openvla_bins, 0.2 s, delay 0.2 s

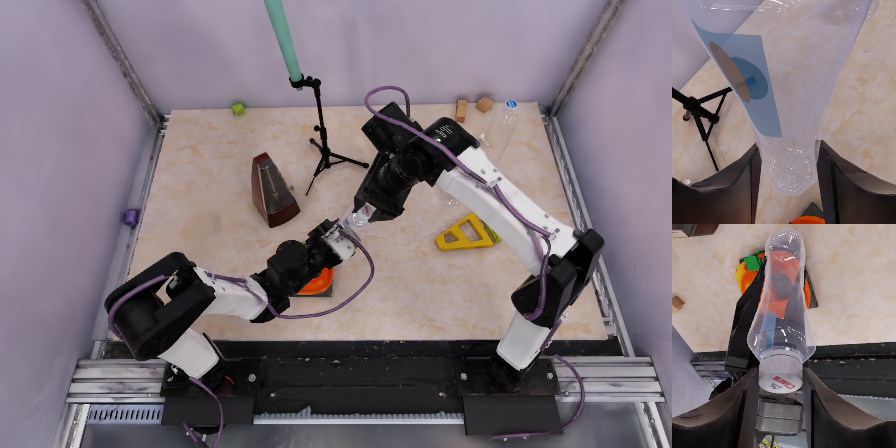R 58 -26 824, -27 22 94, 86 50 13, 29. L 17 11 951, 66 -60 45, 65 76 4, 38. Camera 966, -3 -49 -87

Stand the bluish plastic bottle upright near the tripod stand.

127 128 127 150 111 57 0 128 128 128 128 128 128 0
